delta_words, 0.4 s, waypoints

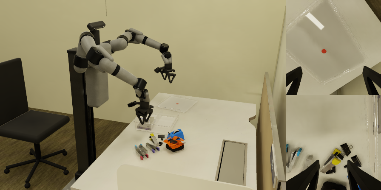R 9 735 1557, -1 100 1, 55 0 83, 41. L 191 654 2123, 0 100 0, -42 0 91, 89. Camera 850, 0 34 94, 100 0 0

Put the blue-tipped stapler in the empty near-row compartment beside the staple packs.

R left 12 down 13 near 136 tipnear 1 cw 12 tipright 1 open 1 L right 0
